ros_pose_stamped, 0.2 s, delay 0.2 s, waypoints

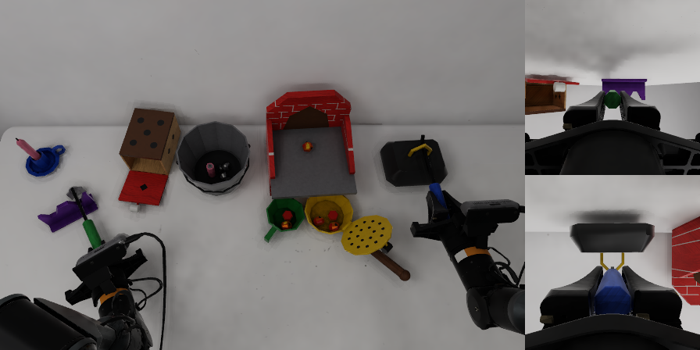R 425 -334 92, 93 5 -37, -6 100 1, 19. L 340 312 44, 76 49 -43, -54 84 0, 19. Camera 143 -3 776, 44 0 -90, 0 -100 0
right_pose: {position: {x: 0.4253, y: -0.3337, z: 0.0918}, orientation: {x: -0.021, y: 0.828, z: 0.018, w: 0.560}}
right_gripper: {position: 0.0189}
left_pose: {position: {x: 0.3402, y: 0.3118, z: 0.0444}, orientation: {x: -0.238, y: 0.811, z: 0.149, w: 0.514}}
left_gripper: {position: 0.0187}

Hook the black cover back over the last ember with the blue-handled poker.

right_pose: {position: {x: 0.4251, y: -0.3342, z: 0.0917}, orientation: {x: -0.024, y: 0.826, z: 0.016, w: 0.563}}
right_gripper: {position: 0.0000}
left_pose: {position: {x: 0.3336, y: 0.3100, z: 0.0214}, orientation: {x: -0.238, y: 0.826, z: 0.142, w: 0.491}}
left_gripper: {position: 0.0000}
